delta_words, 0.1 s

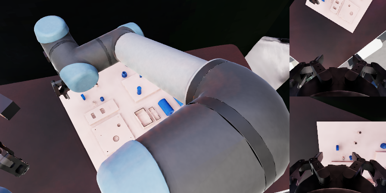R -224 680 398, -1 100 0, 85 1 53, 85. L -280 464 112, 0 100 -3, 87 -2 -49, 85. Camera 753, 0 88 48, 100 0 0

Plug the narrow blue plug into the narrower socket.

R left 1 down 11 away 1 ccw 2 close 41 L right 0
